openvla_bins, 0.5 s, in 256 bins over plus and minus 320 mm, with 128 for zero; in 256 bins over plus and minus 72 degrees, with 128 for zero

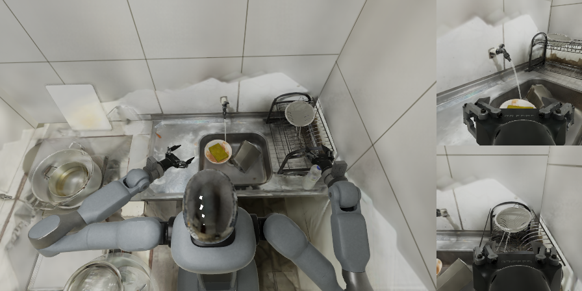R 436 1 1096, -3 -60 80, 100 -4 2, 71. L -155 27 1224, 65 -42 63, 73 58 -37, 101. Camera 1344, -1 -53 -85

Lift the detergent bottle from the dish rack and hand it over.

141 174 119 132 121 117 244 128 128 128 128 128 128 253
